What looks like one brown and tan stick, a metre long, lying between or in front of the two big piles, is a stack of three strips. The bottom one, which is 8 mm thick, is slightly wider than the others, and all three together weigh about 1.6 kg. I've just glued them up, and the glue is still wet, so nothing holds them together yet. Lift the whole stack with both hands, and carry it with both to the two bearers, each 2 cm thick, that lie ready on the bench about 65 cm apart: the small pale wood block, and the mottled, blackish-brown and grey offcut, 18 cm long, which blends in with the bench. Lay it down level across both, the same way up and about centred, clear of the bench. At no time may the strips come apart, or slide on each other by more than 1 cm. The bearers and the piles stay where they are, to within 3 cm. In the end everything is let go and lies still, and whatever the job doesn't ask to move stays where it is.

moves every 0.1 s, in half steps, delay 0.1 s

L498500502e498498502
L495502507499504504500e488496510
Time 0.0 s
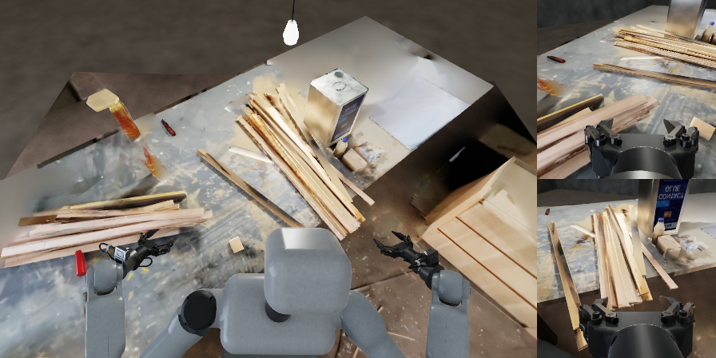C558 R624765349471560574593499538090e618731206 L402766350532560573592499460090e400732211

L489504516499508508500e474490522
L483506528498510510500e462486532
L478508537498514514500e454482545
L474510544497518518500e446478558
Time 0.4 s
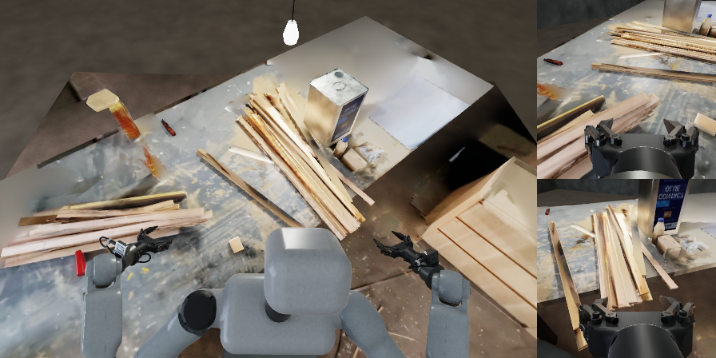C558 R624765349471560574593499538090e618731206 L400767354533563570589504454090e395730216

L473512554497520520500e442474569
L473514563496524522500e440472583
L478516571496528524500e437470597
L480518582494530525500e441468610
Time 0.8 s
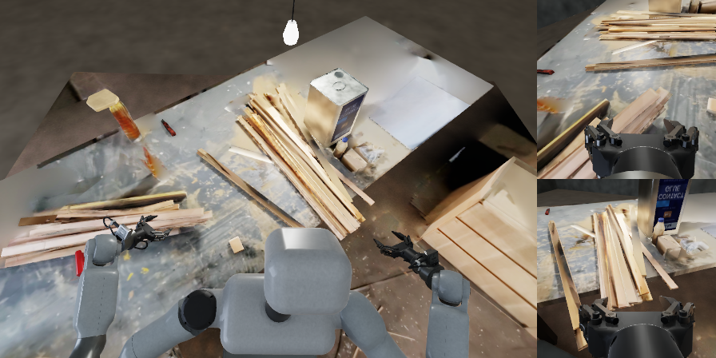C558 R624765349471560574593499538090e618731206 L396769365534570563578516440090e383725232

L487522589493532527500e447468623
L496524599493534527500e456470635
L505528602493536529500e466472642
L517530606493538529500e479476651
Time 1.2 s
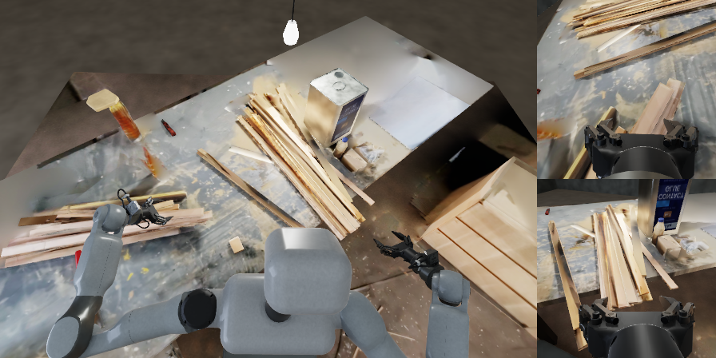C558 R624765349471560574593499538090e618731206 L395774384533579552557527422090e373719257

L529534608491538529500e494480657
L539538610491540529500e508486661
L551540608491540531500e524488662
L560544601491540531500e541494659
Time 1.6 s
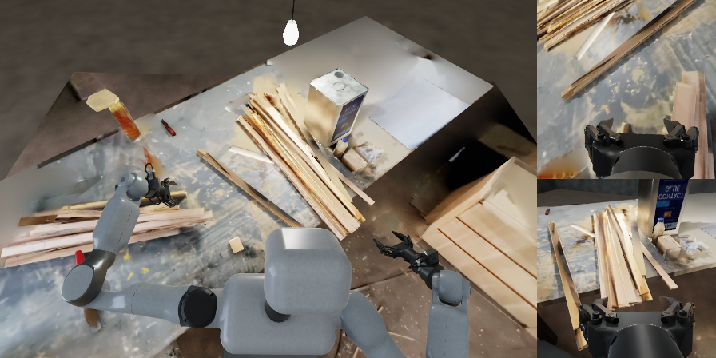C558 R624765349471560574593499538090e618731206 L402781406528588538525532408090e373715289

L573544597489542529500e556500653
L580546590489540529500e569504647
L589544586491538529500e581508637
L593546574492536527500e589512624
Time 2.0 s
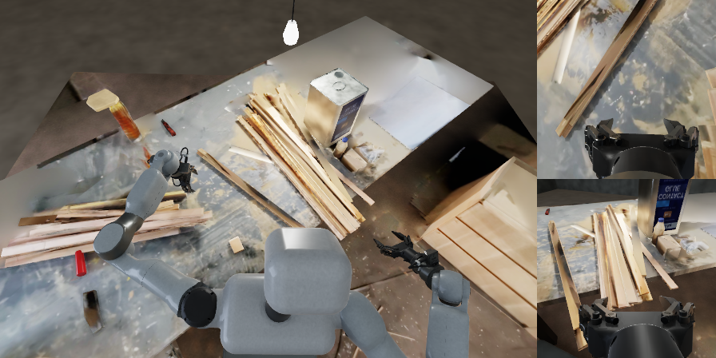C558 R624765349471560574593499538090e618731206 L418789425517595525490527404090e385715320

L597544565492536525500e595516611
L596540554492534525500e601518598
L598536545492532525500e603520586
L595534536492528523500e602520571
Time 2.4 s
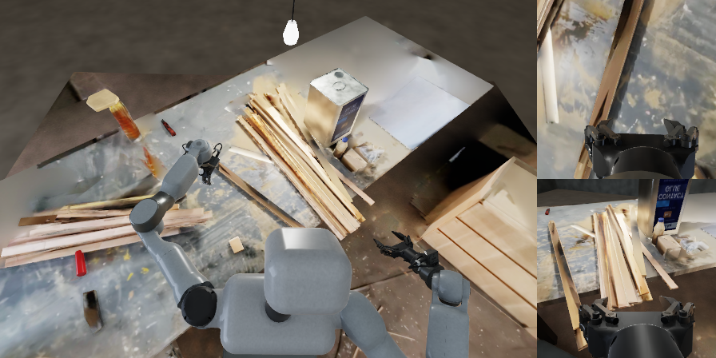C558 R624765349471560574593499538090e618731206 L438798437504599517460517410090e404718342

L591530527493526519500e598518559
L582526522495522517500e590518545
L570520516495520515500e579516535
L563518508496516513500e570514528
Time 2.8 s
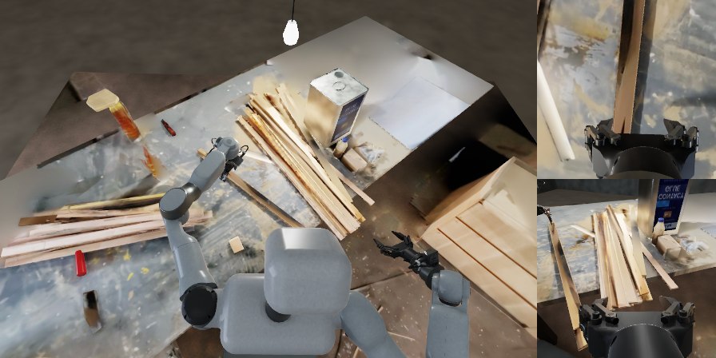C558 R624765349471560574593499538090e618731206 L457803443492599513443506418090e422721353

L548514506496512512500e556510519
L534510504497510508500e540508513
L518506503499506504500e521506506
L504504501e506502501
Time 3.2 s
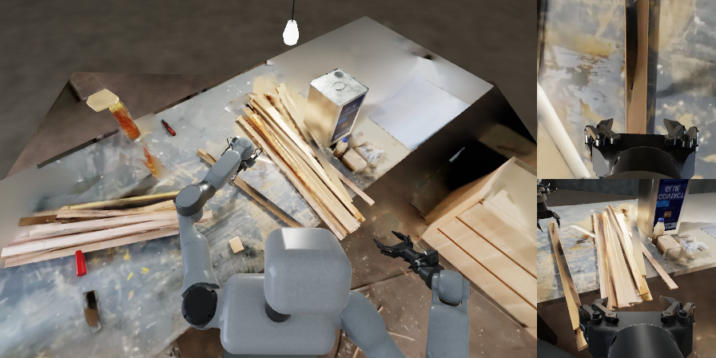C558 R624765349471560574593499538090e618731206 L466805444487598512435500424090e433723357

hold
hold
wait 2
R497502506e507496505
R486504524499496496500e525486518
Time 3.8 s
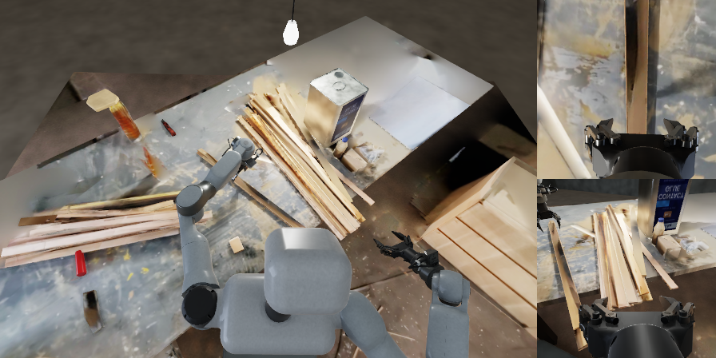C558 R624765349471560575593499537090e619730206 L466806444486598512435500424090e433723357

R468512549497488493500e554472539
R444520572495482491500e578458566
R421532586493478491500e593450590
R392546592491472490500e599448616
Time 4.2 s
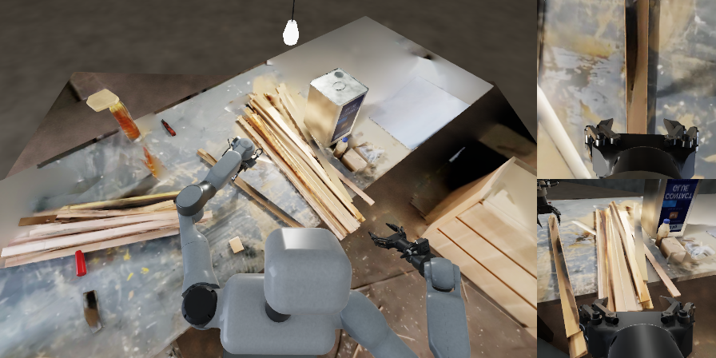C558 R619767360470562572590495543090e628725215 L466806444486598512435500424090e433723357

R366560589489470492500e599450640
R343574580487468494500e589456659
R324586560487468494500e575468672
R315594539487468496500e556480677
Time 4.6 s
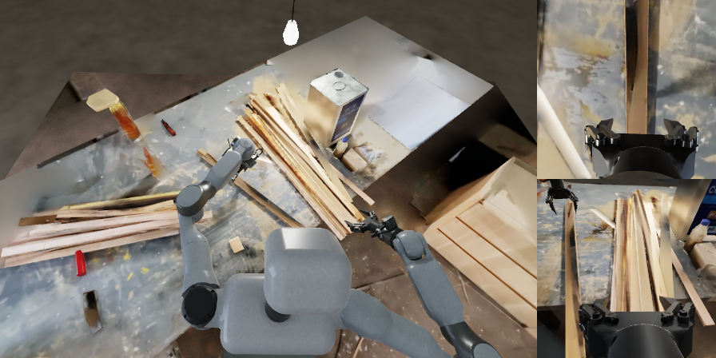C558 R596779377463568563582492557090e645717241 L466806444486598512435500424090e433723357

R309594513486468500500e536494676
R318592494486472500500e519508665
R335582479488476500500e504518649
R357568468489478502500e494522623
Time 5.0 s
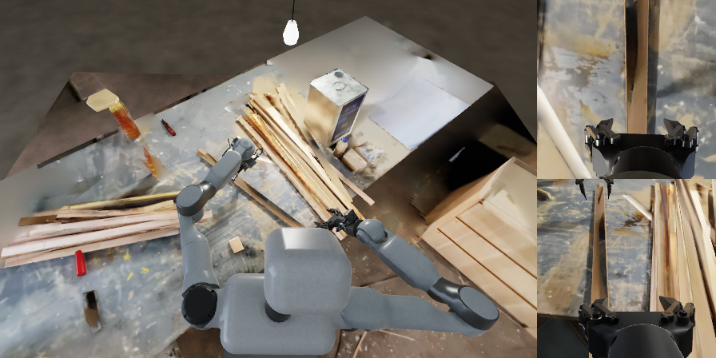C558 R567794382455573552572495569090e652715270 L466806444486598512435500424090e433723357

R390552468491484503500e491520592
R433532477494490501500e493514558
R468514487496494501500e496506526
R489504494
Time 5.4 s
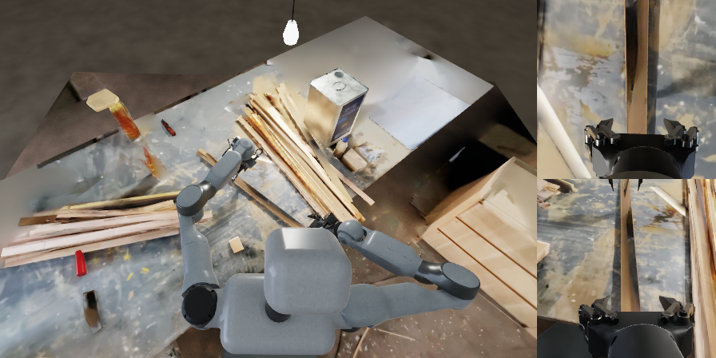C558 R546804377450575543565500576090e651718288 L466806444486598512435500424090e433723357

hold
hold
hold
R500512500500500500490 L500510500500500500491
R500524500500500500490 L500522502500500500491
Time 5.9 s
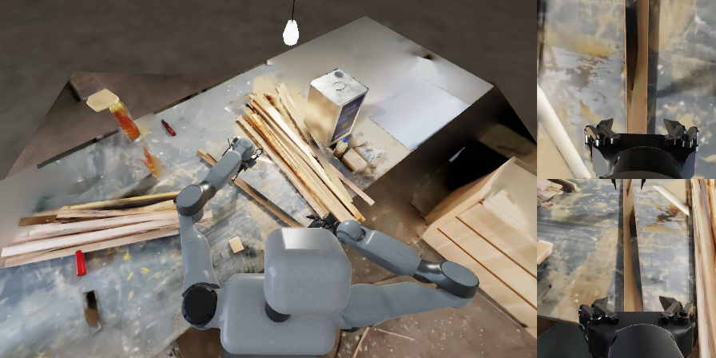C558 R545804377449575542564501577089e651719289 L466806444486598512435500424089e434723357

R500534500500500500493 L500534502498500500493
R498536498 L498536500e513490504
R498534498 L496532499e511482506
R498530498 L489522504
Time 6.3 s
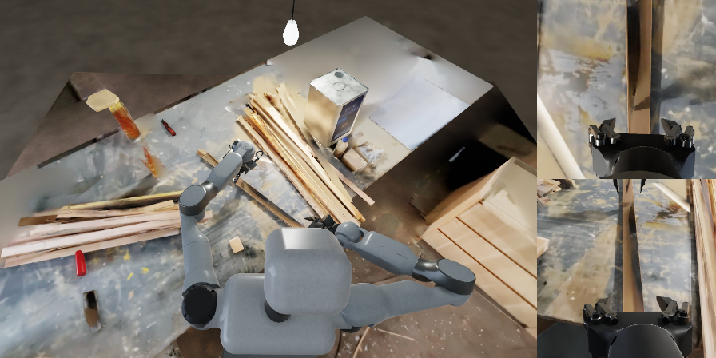C558 R545810377449575543564500577081e650720291 L467812444488599511435501424081e435724358

R500522498 L493516503
R500520498498502500481 L498518500500500502481
R500520498500502500481 L498520500500500502481
R498520498500500500486 L500522498500500500486e510490504
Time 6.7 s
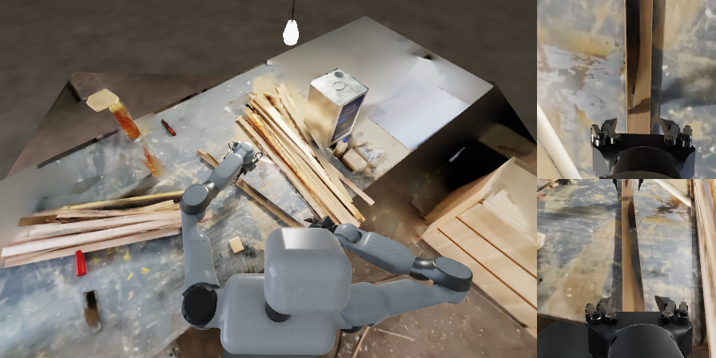C558 R545813377450575543565500576076e650720292 L466814445487598512435500424077e436723358

R501522496 L498520500e510486504
R500518498 L491512503
R500518498 L498512502
R500516498 L500514500
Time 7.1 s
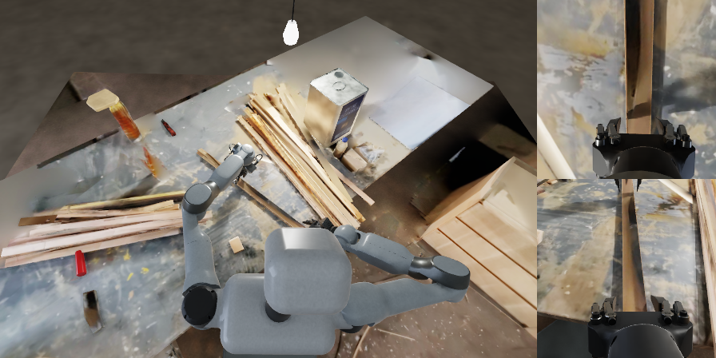C558 R545816377450575543565500576062e649721294 L466818444487598512435500424063e438722359

R500514498 L498516498
R500512498e498494512 L498512498
R500512498e498494512 L498512500e510492504
R500508502 L500512500e512490504
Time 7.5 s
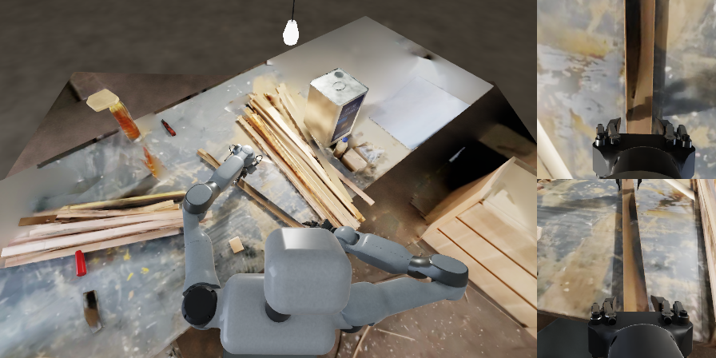C558 R545819376450575542565500576062e649721295 L467820444487598512435501424063e438723359

R499508504 L496508501
R500508502 L498508502
R500510500 L498508500
R500510498 L500510498
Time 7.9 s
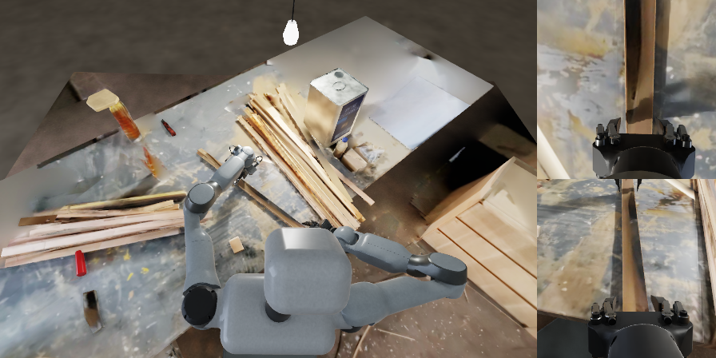C558 R545821377450575543565500576062e649721296 L466822445487598512435501424063e440722359

R500512498 L500512500
R500512498 L498512500
R500512498 L498512498
R500510498 L498510500
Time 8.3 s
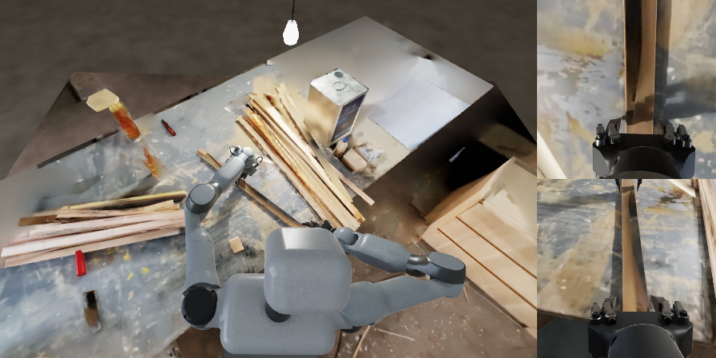C558 R545822377450575543565500576062e649721297 L467823444487598512435501424063e440722359

R500506498 L498508500e508494501
R502506498 L498508498e508494501
R502506498 L499508496
R502504498 L499508496
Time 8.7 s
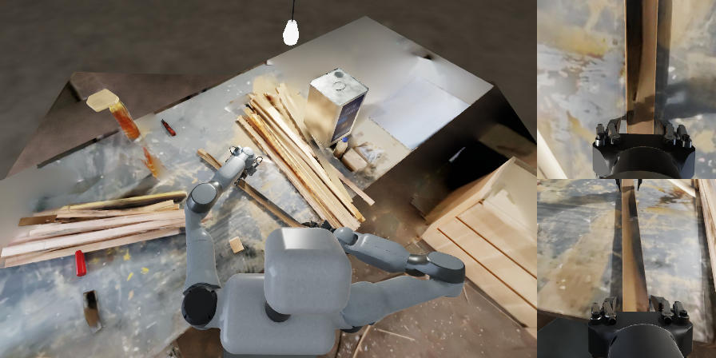C558 R544823377449575543565500576062e648722297 L467823445487598512435501424063e441721359

R503504496 L499508496
R503506496 L499508496
R503506496 L499508496
R503504496 L499508496
R503504496 L499508496
R503506496 L499508496
R503506496 L499508496
R503504496 L499508496
R503504496 L499508496
R503502496 L499502496
R503498496 L499496496
R503498496498500500460 L499498496500500502460
R500498498498500500460 L500498498500500502460
R502498500500500500460 L502500500500500500460
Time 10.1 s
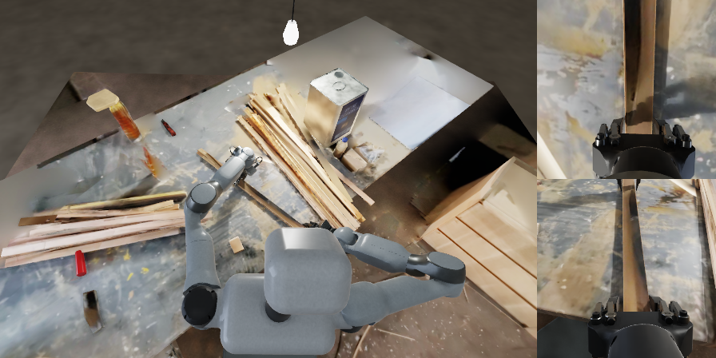C558 R545822377450575542565500576048e649722297 L466823444486598512435500424048e440721359

R498500498500500500460 L500500500500500500460
R498500498500500500460 L500500500500500500460
R498500498500500500460 L500500500500500500460
R498490498 L500492498
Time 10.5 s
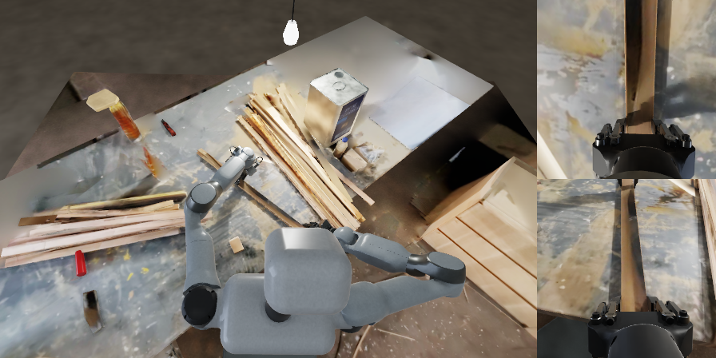C558 R545822377450575543565500576043e649721297 L466823444486598512435500424043e440721359

R498482498 L500482498
R500472500 L500472500
R497460508 L499460508
R496454512 L498452512
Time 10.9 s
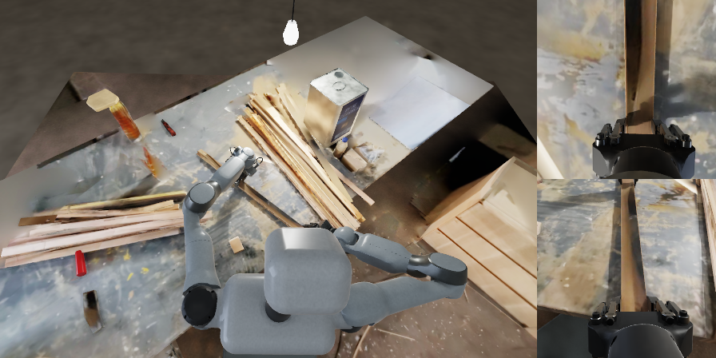C558 R545821375450577541565501576043e649721296 L467822443486598511435499424043e439720359

R496454512 L498450512
R498454510 L498452510
R498466510 L500466510
R498478512 L500476512e506482501
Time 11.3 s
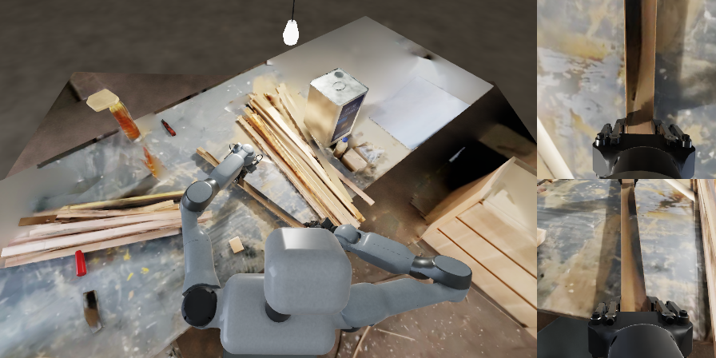C558 R545815376450577541565501576043e650719294 L467816443486598511435499424043e438717359

R496486510 L498484510e508486501
R496486510 L498482512
R496486510 L498482512
R496486510 L498482512
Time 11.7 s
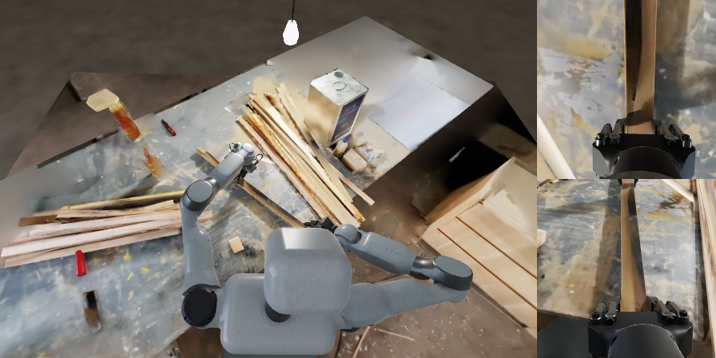C558 R545814376450576541565501576043e650719293 L467816443487599511435499424043e438715359

R496486510 L498482512
R496488510 L498484512
R497490508 L498484510
R497494506 L501488508
R499498504 L501490506
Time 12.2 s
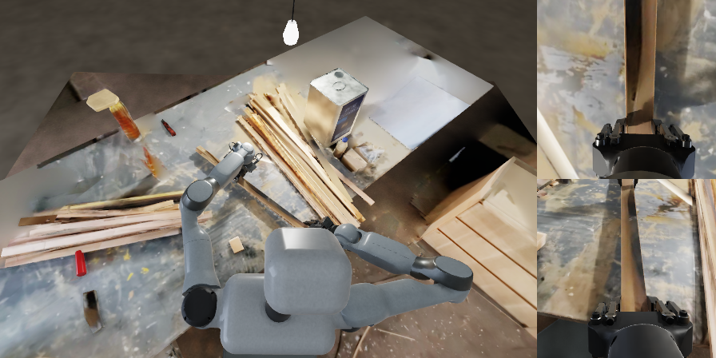C558 R545813376450576542565500576043e650719293 L466815444486598511435500424043e438715359

L501492504
L501492504
L501492504
L501492504
L501492504
L501492504
L501494504
L502494502
L502496502
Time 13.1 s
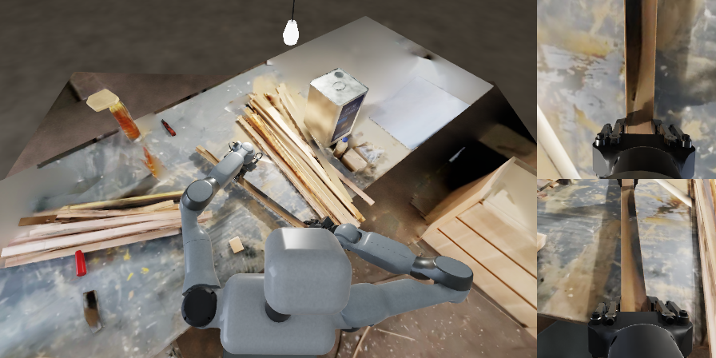C558 R545813377450575543565500576043e650719293 L466814444486598512435500424043e438714359

L502496502
L502496502
L502496502
L502496502
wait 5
R498490498 L497490495
R498478498500496500490 L493478493500498500490
R498470500 L491472490
R500470500500496500490 L493474491500496500490
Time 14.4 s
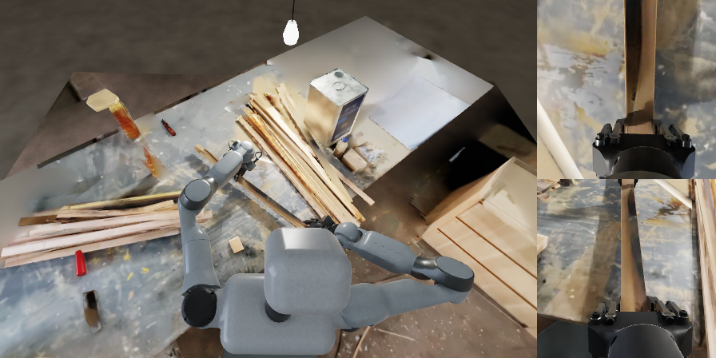C558 R545810377449575542564500577043e650719292 L465811443486598512436500423043e437713359

R498470498 L492474489
R500478498500496500490 L495482491
R498482500 L492486489500496500490
R498484498500494500490 L487490482500494500490
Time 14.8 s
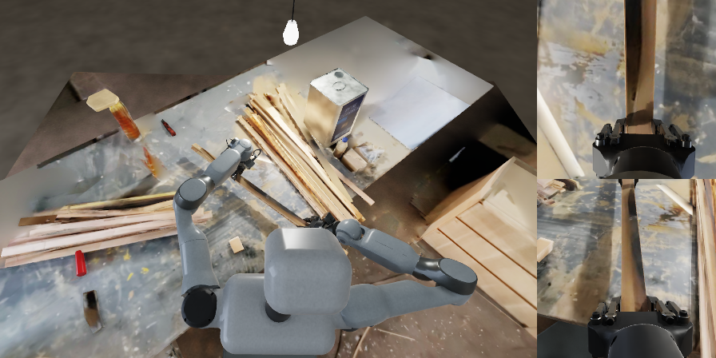C558 R545806377448576541562500578043e650718291 L464806442486598512438500422043e433709358

R496482499500492500490 L483486479498494500490
R498480502500492500490 L483484481500494500490e481470491
R498482500500494500490 L485484481500494500490e483466491
R496482499500494500490 L485484481500494500490
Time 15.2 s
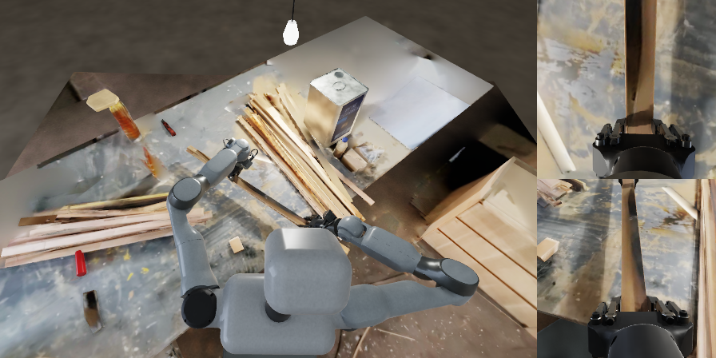C558 R544802377447576538558500581043e650717290 L460803438485598510441500419043e429706356

R498482500500494500490 L485486481500494500490
R498484500500494500490 L487488482
R496486499500494500490 L485490479500494500490
R496488499500492500490 L484492477500494500490
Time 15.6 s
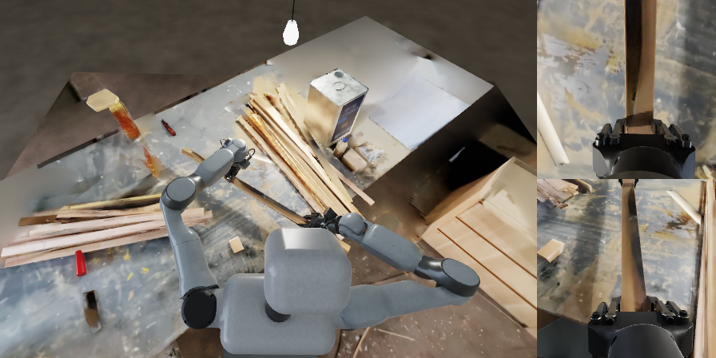C558 R544799377445576536555500583043e650717290 L458800435485598510445500417043e426701354

R496488499500492500490e499486506 L482494477500492500490e484472487
R494488501500492500490e499486508 L482492477500492500490e486468488
R494486501500492500490 L479490478500494500490
R492488501500492500490 L479492478500494500490
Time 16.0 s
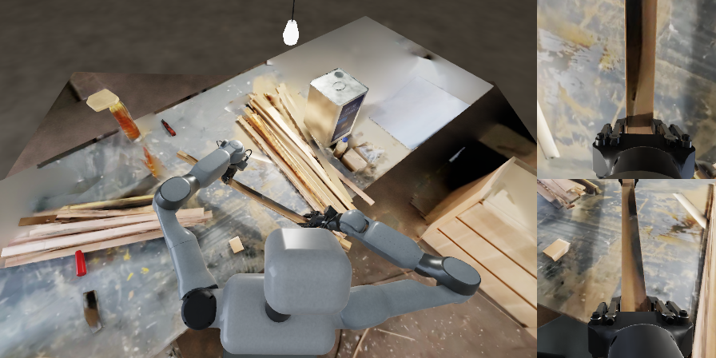C558 R543797378444576533551500586043e650715291 L454797431484598509449500414043e422697352

R494490499500492500490 L482494477500494500490
R494490499500494500490 L483494479500494500490
R494490499500494502490 L483494479500494500490e490476488
R492492501500492502490 L482496475500492500490e490472486
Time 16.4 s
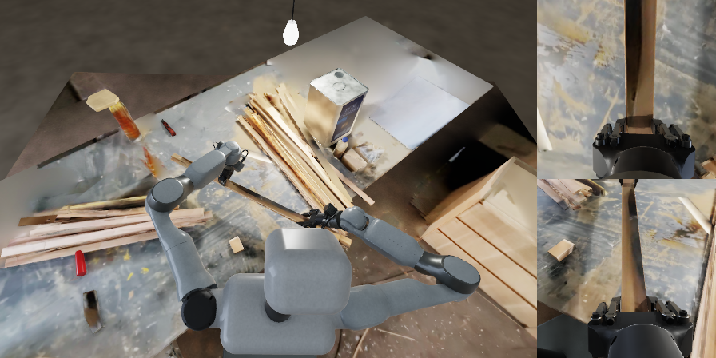C558 R542795378442576530547500588043e650715293 L451796427484598509453500412043e418694349

R491492503500492500490 L480496476500492502490
R489490502500492500490 L480496476500494500490
R492490501500492500490e496484513 L480496474500494500490
R492490499500492500490e496482513 L480496472498492500490
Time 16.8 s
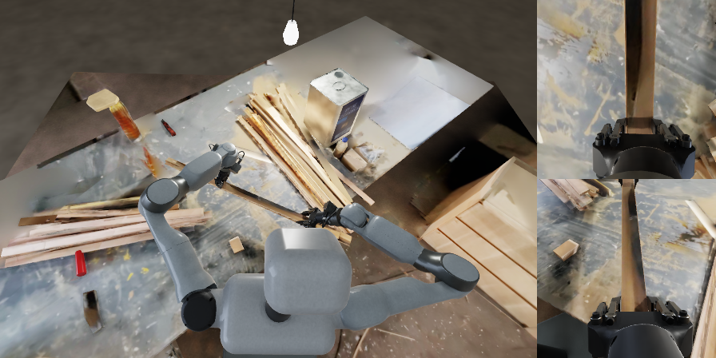C558 R541794378440575527542500591043e650714295 L447794422484598508458500409043e415690346

R492490501500492500490 L482496475498492500490
R492492501500494500490 L484498477500494500490e492478487
R490494498500494500490 L482498477500494500490e492476487
R490494498500492502490 L482498475500494502490
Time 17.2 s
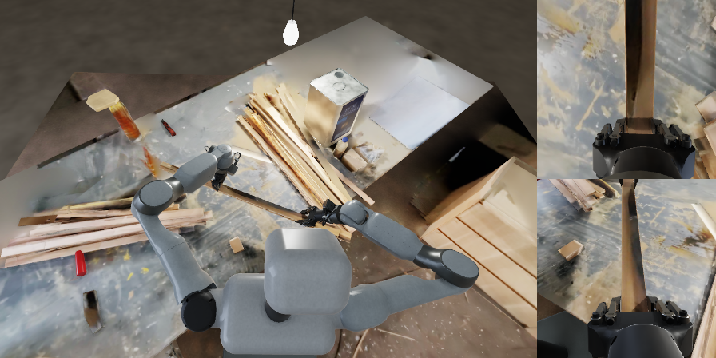C558 R540792378440576525538500592043e649712297 L444793419484598507462500408043e412688344

R490496500500492500490 L482498473500492500490
R490494500500492500490 L480500472500492500490
R488494500500492500490 L480500472498494500490
R490494500500492500490e493480517 L482498475498494500490
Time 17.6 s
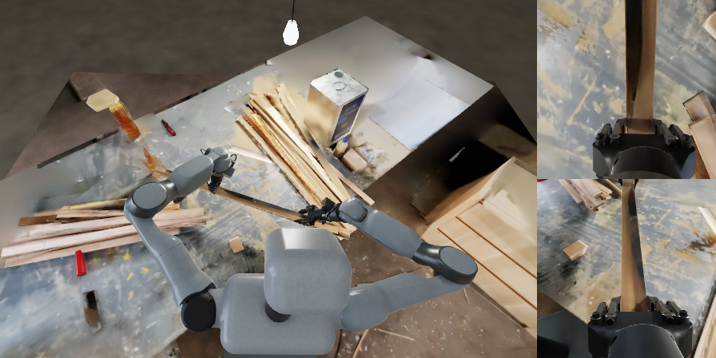C558 R538791379438576522533500594043e648711299 L440791413483598506467500406043e408685340

R490494500500492500490e493478519 L482498475500492500490e488482484
R492494501500494500490 L484500475500494500490e492482485
R488496500500494500490 L482500475500494502490
R488496500498492500490 L482502473498494500490
